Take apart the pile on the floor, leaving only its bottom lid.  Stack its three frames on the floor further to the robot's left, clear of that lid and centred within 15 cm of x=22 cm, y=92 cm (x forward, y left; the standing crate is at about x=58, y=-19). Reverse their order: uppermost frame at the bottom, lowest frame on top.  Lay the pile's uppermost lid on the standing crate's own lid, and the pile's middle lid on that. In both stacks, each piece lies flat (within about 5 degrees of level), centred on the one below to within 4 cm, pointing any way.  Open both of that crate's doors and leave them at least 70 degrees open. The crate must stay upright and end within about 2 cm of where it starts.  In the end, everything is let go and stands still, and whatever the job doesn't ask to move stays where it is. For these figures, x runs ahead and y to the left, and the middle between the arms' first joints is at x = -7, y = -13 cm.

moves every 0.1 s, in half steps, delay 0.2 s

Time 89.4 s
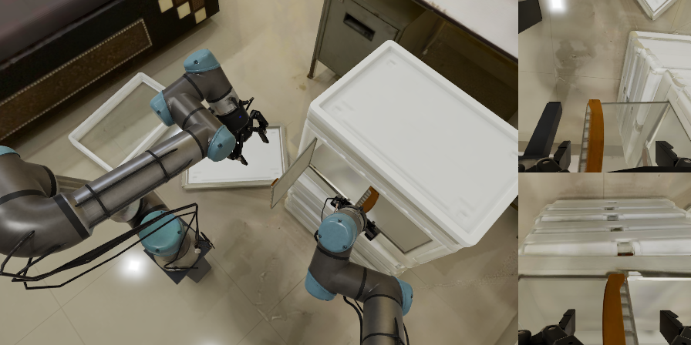C566 R574739333542581541432498573087 L500723370543583464566498576087

R523530521500500500460
R530540529
R534538531500500500468
R534530531500500500483
R529518527
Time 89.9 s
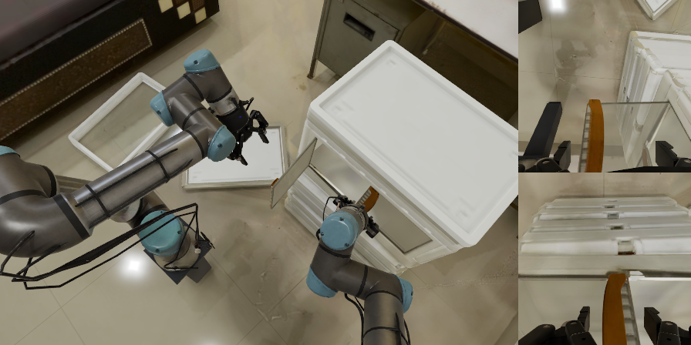C566 R577743335542581541432498573047 L500723370543583464566498576087

R525510524
R518504517
R512502511
R507500507500500500491
R503498505500500500491
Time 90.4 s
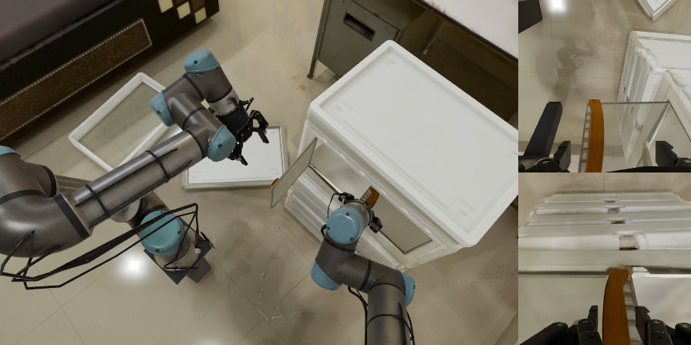C566 R581746338542581541432498573043 L500723370543583464566499576087

R502498503500500500460
R502498503500500500460
R501498502500500500463
R501500502500500500465
R500500500500500500471
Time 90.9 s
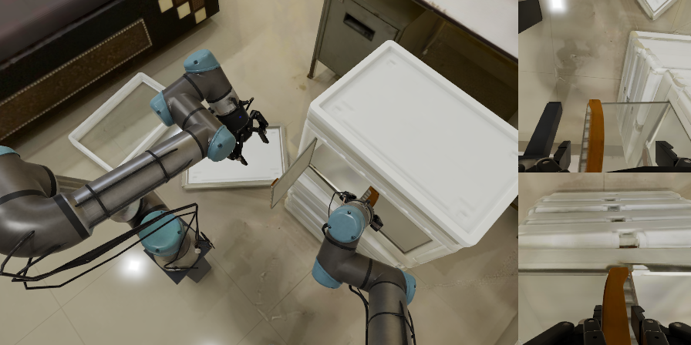C566 R581746339542581541432498573028 L500723370543583464566499576087

R500500500500500500471
R500500500500500500471
hold
R498500497500498500490
R497500495500496500490
R490500488500490500490
R484500482500484500490
R477500472500476500490
R472500463500470500490
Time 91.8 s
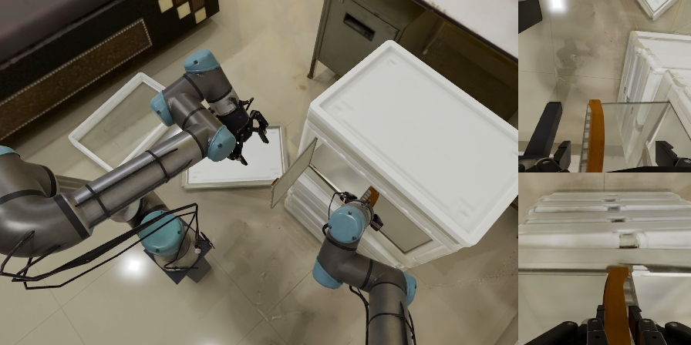C566 R581746338541581542430498571028 L500723370543583464566499576087

R466500450501462497490
R462502439501454497490
R462502429501450497490
R463502422501446497490
R465502418501442497490
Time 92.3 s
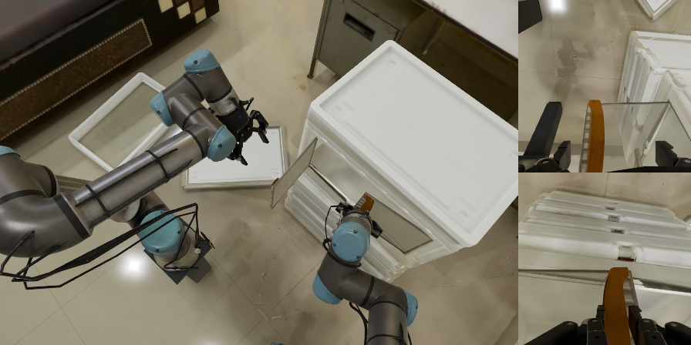C566 R576746332533581549418499557028 L500723370543583464566499576087

R467502414501442497490
R473502413501440497490
R477502411502440499490
R484502411502440499490
R488502410502442499490
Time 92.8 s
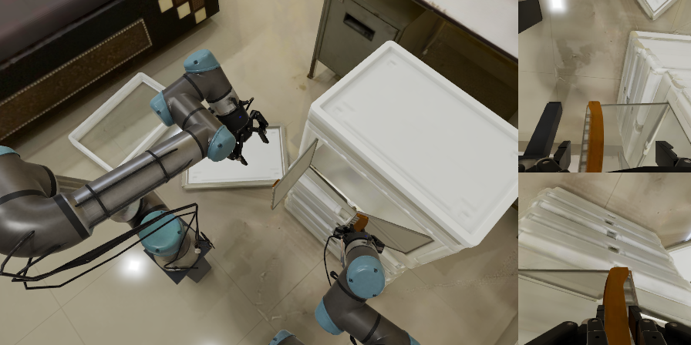C566 R572746319517581556404500529028 L500723370543583464566499576087

R494502412502442499490
R498504411502442499490
R506504411502442499490
R508502412502442499490
R516500412502442499490
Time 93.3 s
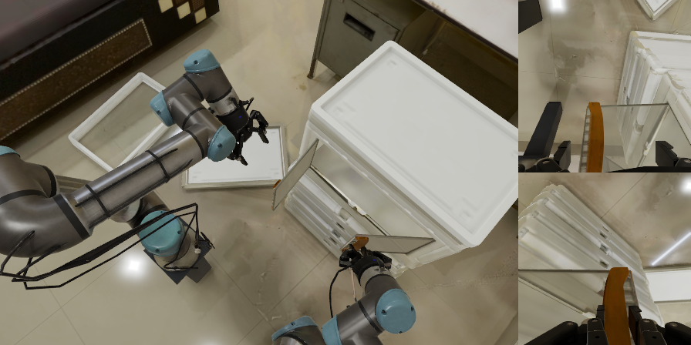C566 R571747305499581558400500498028 L500723370543583464566499576087

R518500413502442499490
R527500415502440499490
R530500417502440499490
R535500421502442499490
R537500427502444499490
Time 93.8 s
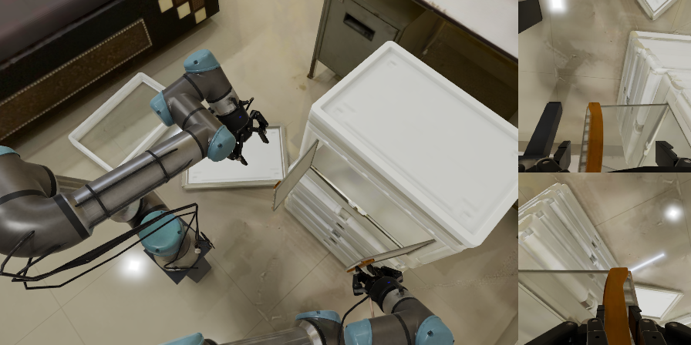C566 R574747292482581555405501468028 L500723370543583464566499576087

R534500438503452501490
R534500448503458501490
R526500462503470501490
R520500471500478500490
R513500483500486500490
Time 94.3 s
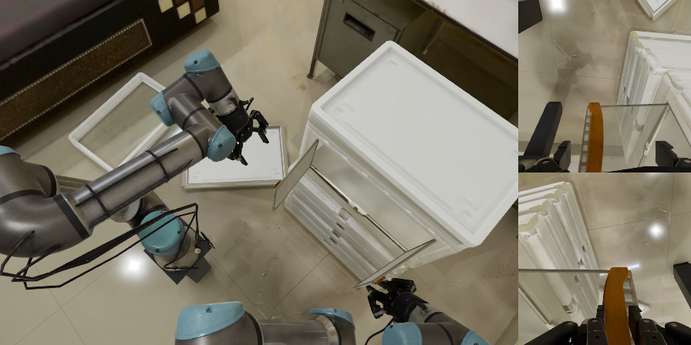C566 R580747282468581550417501445028 L500723370543583464566499576087

R507500489500492500490
R504500495
hold
hold
hold
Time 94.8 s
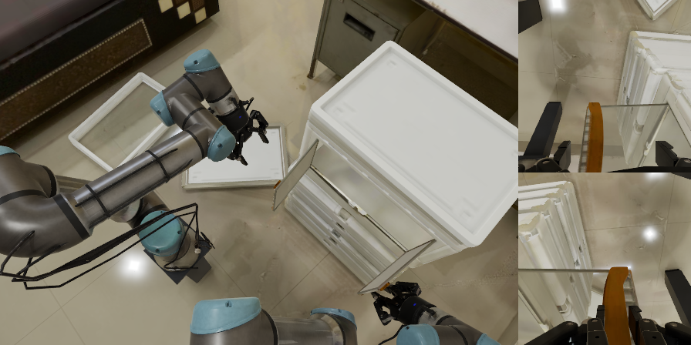C566 R581747280466581548420502440028 L500723370543583464566499576087

R500500500500500500521
R499500498500500500521
R506496491500500500521
R513490483500500500521
R526476467500500500522
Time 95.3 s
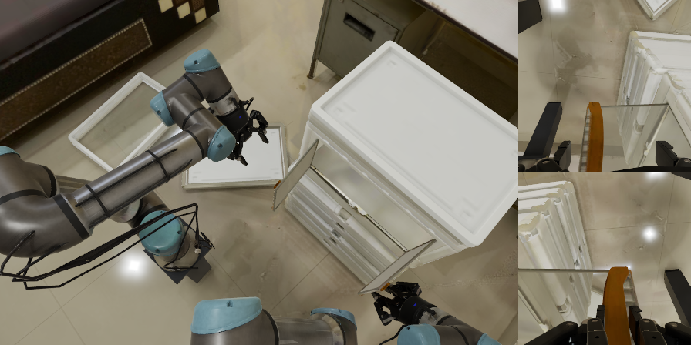C566 R581747280465581548420501440031 L500723370543583464566499576087

R539462454500500500506
R557434448500500500520
R569408445500500500520
R574394449500500500531
R574386453500500500529
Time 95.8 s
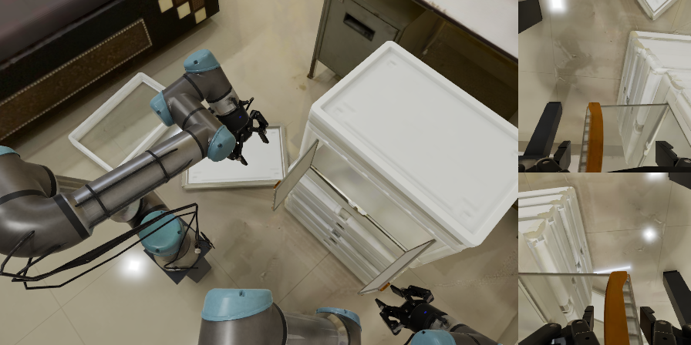C566 R587741275466581548420502440053 L500723370543583464566499576087

R562402463500500500524
R550420471500500500518
R532448480500500500508
R519468488500500500505
R510484494
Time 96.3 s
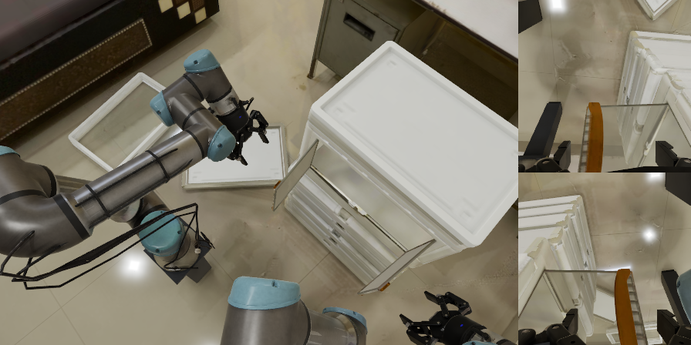C566 R596726269466581548420502440085 L500723370543583464566498576087

R505492497
R502496499
hold
hold
hold
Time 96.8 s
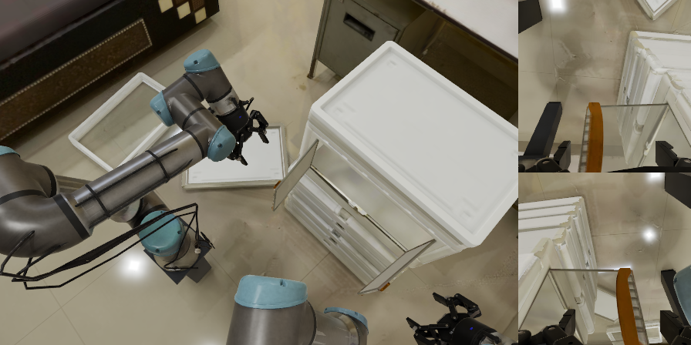C566 R598724268466581548420502440087 L500723370543583464566498576087

hold
hold
hold
hold
hold
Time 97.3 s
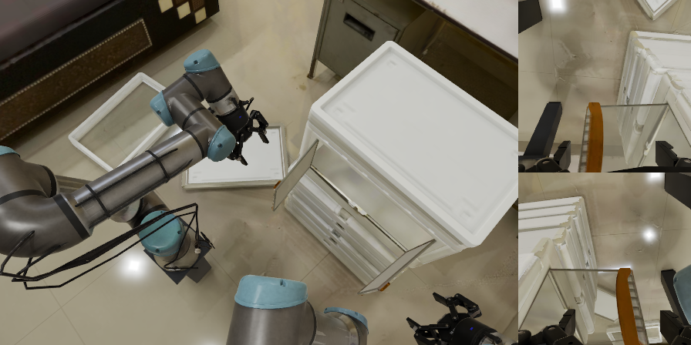C566 R598724268466581548420502440087 L500723370543583464566498576087

hold
hold
hold
hold
hold
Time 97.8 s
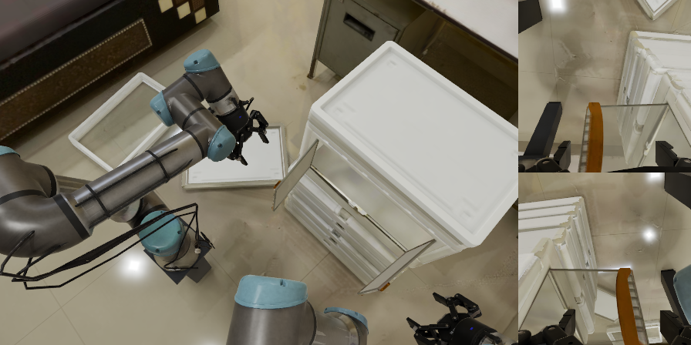C566 R598724268465581548420502440087 L500723370543583464566498576087

done
